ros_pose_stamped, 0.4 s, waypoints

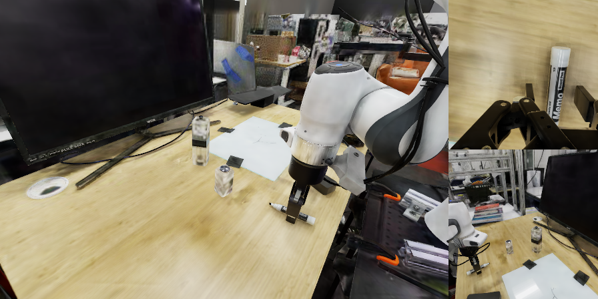R 342 175 10, 0 0 -100, -10 100 0, 50. Camera 281 606 416, 46 -72 -52, -82 -57 5
pose: {position: {x: 0.3422, y: 0.1753, z: 0.0104}, orientation: {x: 0.050, y: -0.999, z: 0.002, w: 0.002}}
gripper: {position: 0.0501}

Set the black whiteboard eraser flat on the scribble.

pose: {position: {x: 0.3436, y: 0.1719, z: 0.0405}, orientation: {x: 0.048, y: -0.999, z: -0.001, w: -0.002}}
gripper: {position: 0.0496}
